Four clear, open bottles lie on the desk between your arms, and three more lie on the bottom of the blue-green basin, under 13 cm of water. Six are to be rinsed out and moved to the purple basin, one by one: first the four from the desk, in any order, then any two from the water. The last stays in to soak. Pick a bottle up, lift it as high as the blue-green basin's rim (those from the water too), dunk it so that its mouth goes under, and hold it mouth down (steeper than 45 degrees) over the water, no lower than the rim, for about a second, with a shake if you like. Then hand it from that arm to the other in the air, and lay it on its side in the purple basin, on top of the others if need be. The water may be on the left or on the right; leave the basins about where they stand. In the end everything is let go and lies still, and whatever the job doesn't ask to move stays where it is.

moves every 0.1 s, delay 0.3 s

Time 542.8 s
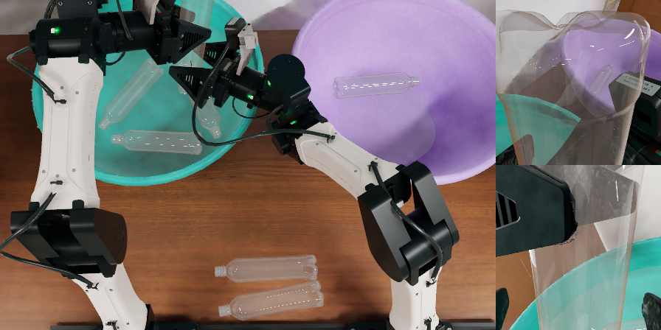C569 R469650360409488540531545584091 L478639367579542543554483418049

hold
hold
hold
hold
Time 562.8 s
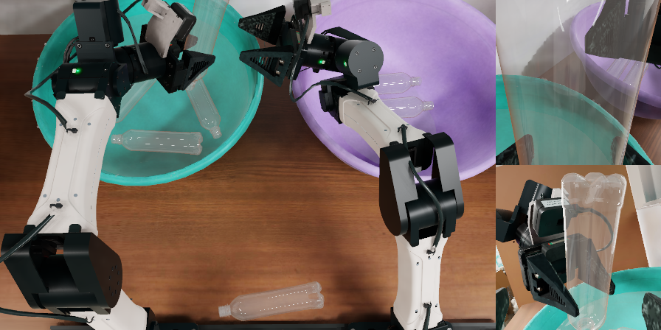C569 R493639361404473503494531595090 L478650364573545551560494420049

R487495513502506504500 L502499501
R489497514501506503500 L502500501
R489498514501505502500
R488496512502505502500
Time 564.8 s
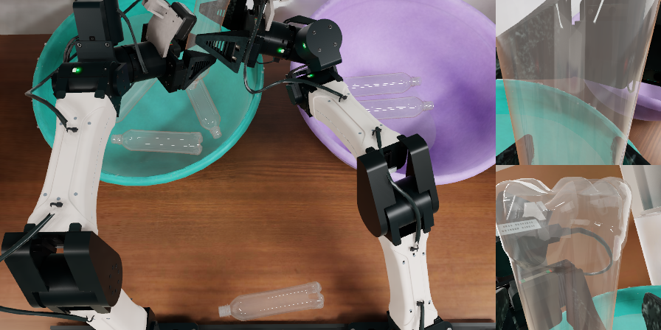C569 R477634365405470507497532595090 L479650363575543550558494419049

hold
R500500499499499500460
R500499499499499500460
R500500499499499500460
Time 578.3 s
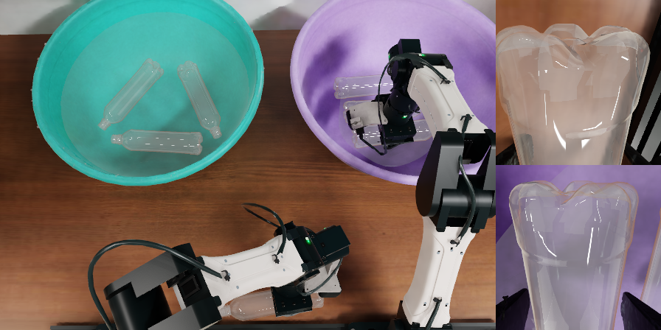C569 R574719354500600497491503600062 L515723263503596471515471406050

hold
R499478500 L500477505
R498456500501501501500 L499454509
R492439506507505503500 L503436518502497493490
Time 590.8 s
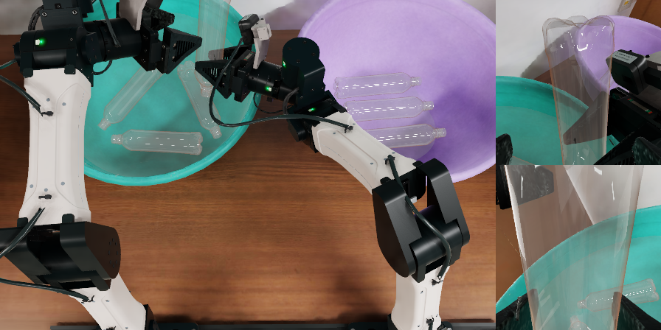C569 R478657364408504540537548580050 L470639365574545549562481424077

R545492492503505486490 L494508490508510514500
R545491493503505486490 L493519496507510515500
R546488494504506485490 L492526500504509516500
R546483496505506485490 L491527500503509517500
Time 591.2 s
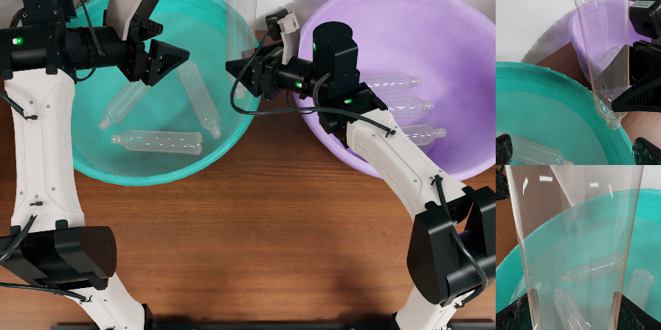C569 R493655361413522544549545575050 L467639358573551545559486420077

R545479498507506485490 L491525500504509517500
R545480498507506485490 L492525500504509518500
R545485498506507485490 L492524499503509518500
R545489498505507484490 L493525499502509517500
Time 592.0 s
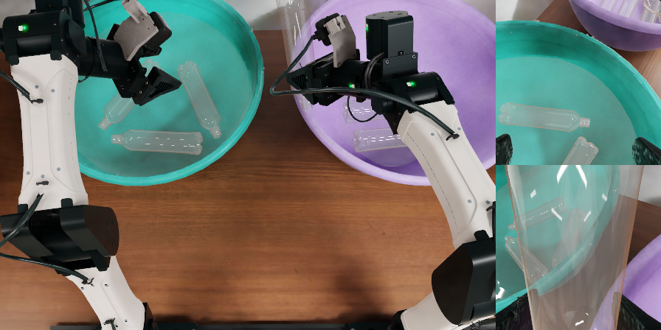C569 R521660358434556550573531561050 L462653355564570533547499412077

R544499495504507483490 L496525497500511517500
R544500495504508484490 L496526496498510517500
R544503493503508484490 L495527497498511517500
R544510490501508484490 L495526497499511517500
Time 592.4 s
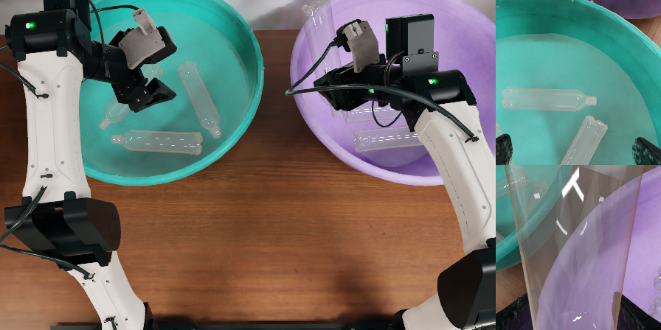C569 R534664357449568553582519554050 L459659354556578528540504408077

R544517489498508484490 L494524497499511517500
R544519490496509484490 L495524496498511516500
R545518491495509483490 L494527496496510516500
R546516493495509483490 L494528496496510516500
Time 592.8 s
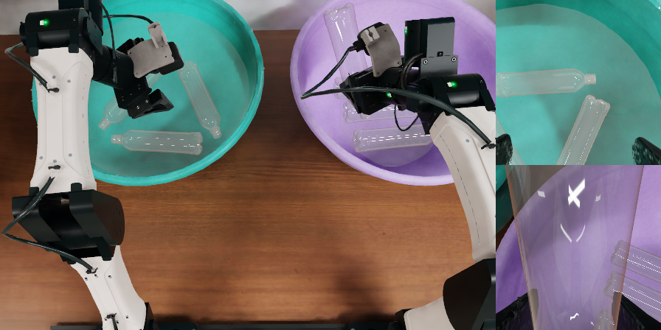C569 R547666356466574558588504548050 L458666353546586521531507405077

R547516495493509484490 L494527495496511517500
R548516498491509484490 L494527494495511517500
R548514504489509484490 L493529493494511516500
R548511508489508484490 L493529493494511516500
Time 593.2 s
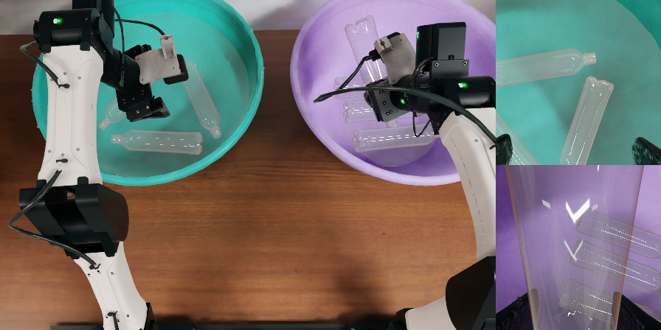C569 R559671354483582555591492540050 L456672353536592516522508403077

R548508510488508484490 L493529493494511516500
R549506510488507485490 L493528493494511517500
R549505512487507485490 L493528494494511517500
R547506511487506486490 L492528495494510516500
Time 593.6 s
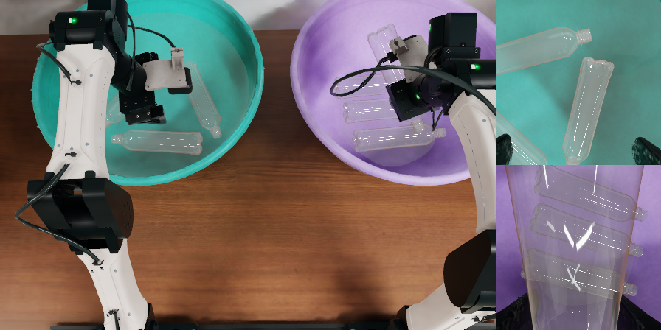C569 R573675354501590543592482534050 L454678352525596510512507401077

R534505509492504490490 L494522496495508513500
R530506508492503491490 L494522496495508512500
R528505505491503492490 L495522496496508511500
R529506508492503493490 L496523496496508511500
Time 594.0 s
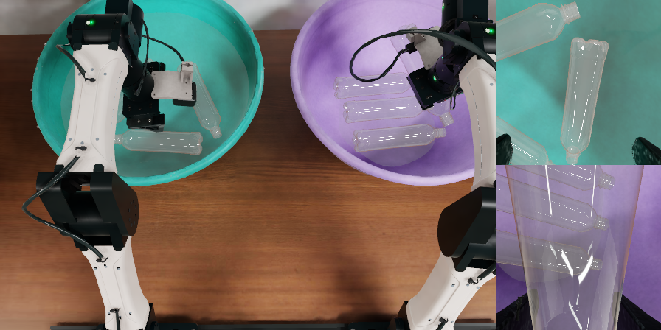C569 R586677357517594529591474531050 L452684351513599504503504400077

R522507505495502495490 L497518496496506509500
R517509503496501496490 L498516496496505507500
R513509501497501497490 L499515496497504505500
R513511501497501498490 L500516496497504505500
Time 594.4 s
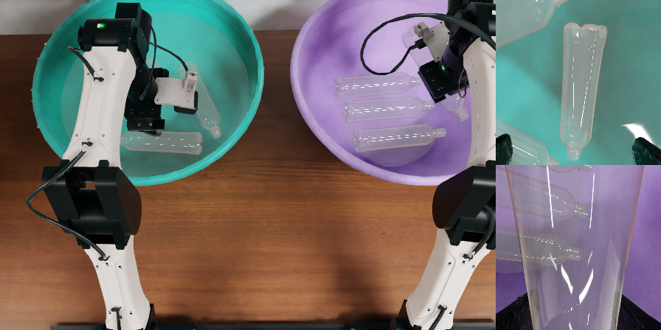C569 R594678360525595519590470532050 L450689351504600501497501400077

R513513501496502498490 L500515496497504504500
R512513501497502499490 L500513496498504504500
R511513501497501499490 L501513496498504504500
R511512500497501499490 L501512495497503504500
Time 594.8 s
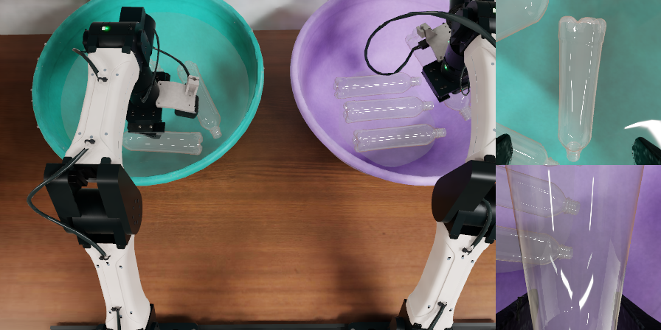C569 R596679360527595517589468533049 L450691351502600500497500400077

R511511501497501499490 L501509496498503504500
R509510501497501499490 L501508496498503504500
R507507500 L502508496498503504500
R506505499 L502507496498503504500
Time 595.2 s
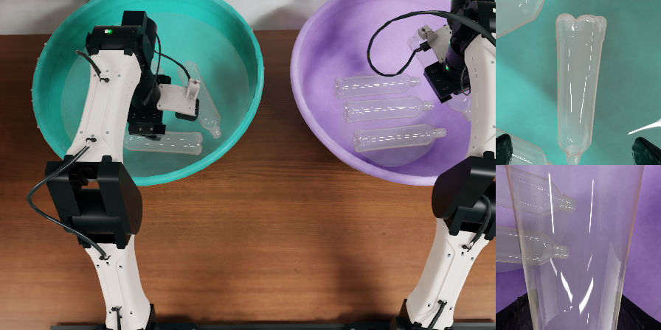C569 R598682361528595515589468533049 L449694351502600500496500400077

R505504499 L502506496498503503500
R505505499 L501506496498503503500
R504506498 L501505497499502502500
R503504499 L500503498
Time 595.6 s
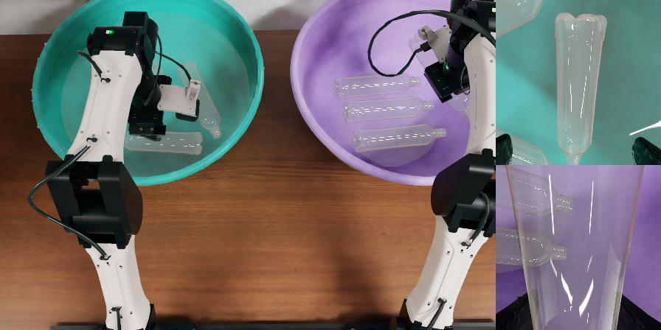C569 R599682361529595514589468533049 L449694350501600499495499400077

R501502499
R500502499
L500498500
L501498500
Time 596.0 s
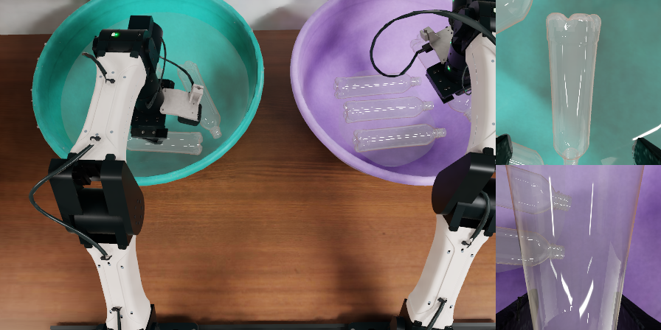C569 R600683361529595513589468533049 L450696349499600498494498400077

L501498500
R500502499 L501498501
L500498501
L500498501
L500498501
L500498501
L500498501
L500498500
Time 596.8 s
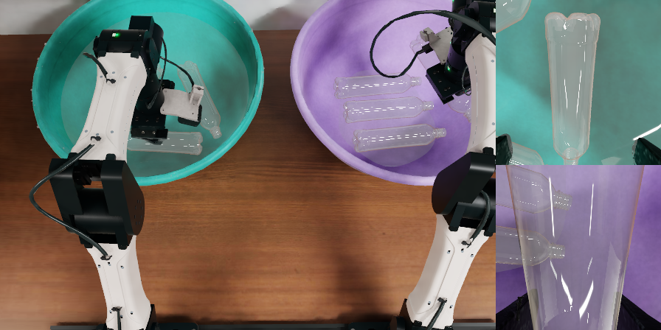C569 R600684361529595513589468533049 L450696349498600498493498400077

L500498501
L500498500
L500498500
L500498500
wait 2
R502512502 L501511502
R505525503 L501523503
R507532501 L501534500
R507528500 L501538497497500500500
R504510499 L501527496497500501500
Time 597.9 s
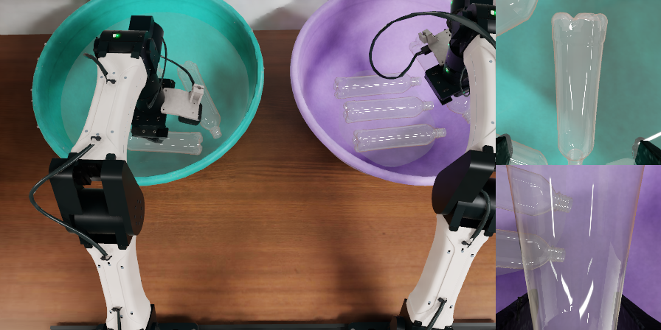C569 R601690362529595512589469533049 L450699351499600501493501400077

R503505500503500500490 L501527494496500501500
R503504503504500500490 L501528495497500501500
R503506503504500500490 L500531494496500501500
R502499502504500500490 L500524493495500501500
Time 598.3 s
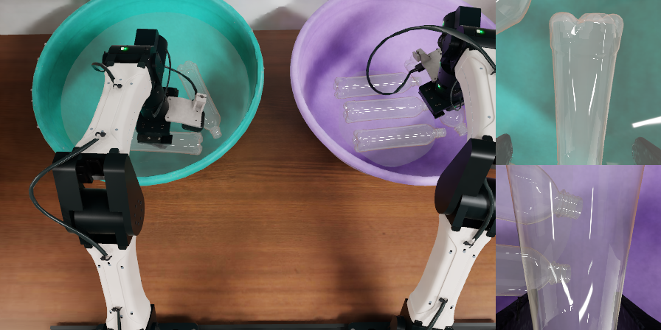C569 R603702362529595510589470534049 L450707352499600502493501400077

R501498502503500500490 L500522495496500501500
R501497503503499500490 L500524495496500501500
R501498503504499500490 L500526493495500501500
R501499502 L499525493494500501500
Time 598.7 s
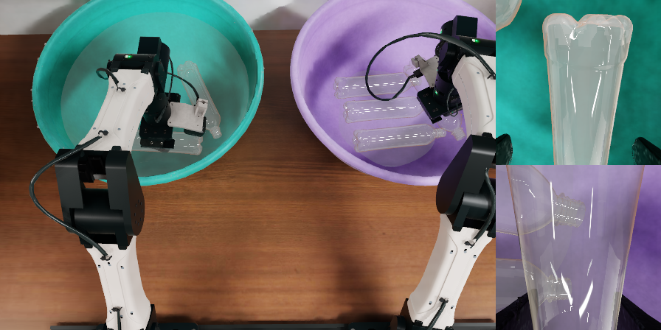C569 R604706362529595510589469533049 L450711352499600502493502400077

R501499501 L499525494495500501500
R500498501 L499526494495500501500
R499499501 L499527492494500501500
R498499501 L499525492494500501500
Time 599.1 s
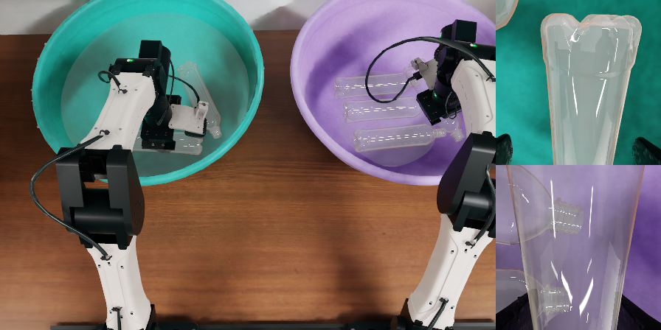C569 R605709362529595511589468532049 L450714353499600503493503400077

R498497500 L499523492494500501500
R497496500 L499520492494500501500
R497495500 L499519493494500501500
R497495501 L499519493494500501500
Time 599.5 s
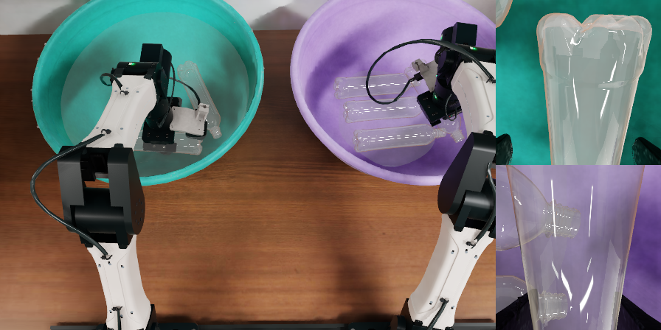C569 R606711363530595512589468532049 L450716352499600503493503400077

R497494501 L499516494495500501500
R497494501 L499508496
R497494501 L500502498
R497494501
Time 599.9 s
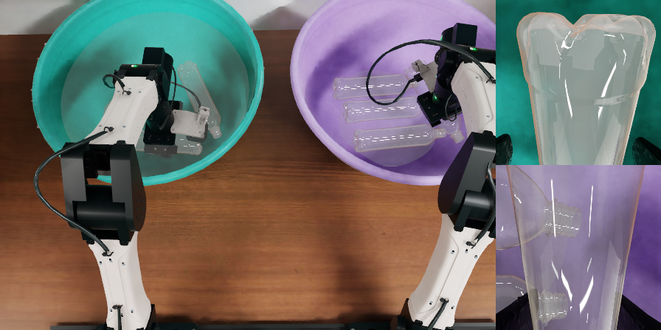C569 R606711362530595512589468532049 L450720351499600500493500400077

R497495501
R497495501
R498494501
R498495501
R499495501
R499496501
R500497500
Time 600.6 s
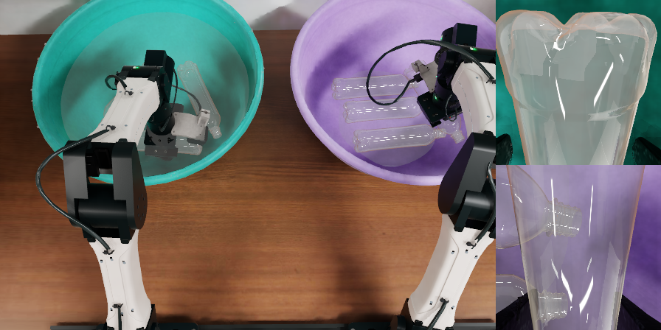C569 R606711362530595512589468533049 L450721351498600498493498400077

hold
hold
hold
hold
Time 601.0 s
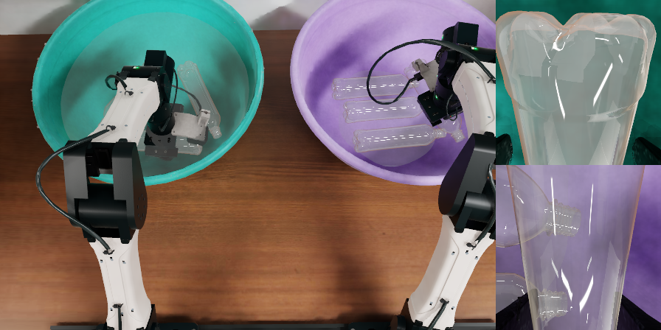C569 R606710363529595513589468533049 L450721351498600498493498400077

hold
R500501500499501500515 L500500500500500500460
R500501500499501500515 L500500500500500500460
R501500501500501500512 L500500500500500500460
R501500503 L500500501500500500460
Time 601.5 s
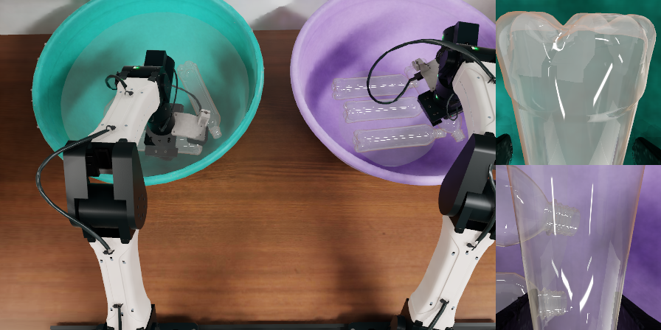C569 R606709362529595513589468533050 L450721351498600498493498400071

R500500503 L500500500500500500460
R500500503 L500500501500500500460
R497480501 L501476501
R493461498 L502452501501500499490
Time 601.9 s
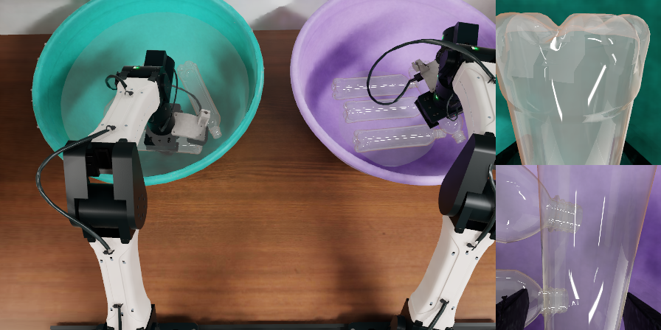C569 R606710362529595512589468533063 L450721351498600498493498400050

R489447501505501501500 L508433511508497496490
R484440504510501502500 L514422519515495493490
R479436505514501503500 L523414519519492489490
R484455505512501503500 L520431516517493490490
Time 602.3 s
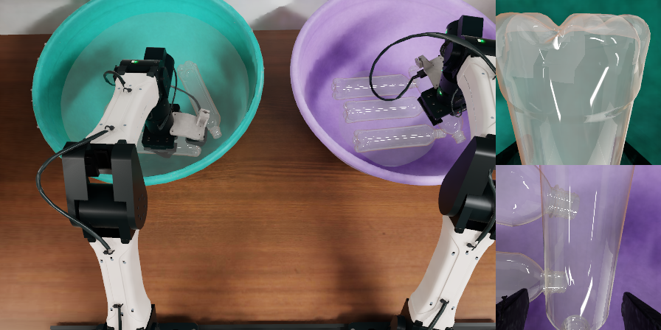C569 R605703360529595510590470532063 L450716348498600492493492401050

R483457504512501504500 L523431514517492488490
R481456502512502506500 L524430511515491486490
R477447502514502507500 L528418512518490485490
R482457503512501505500 L523431510516492487490
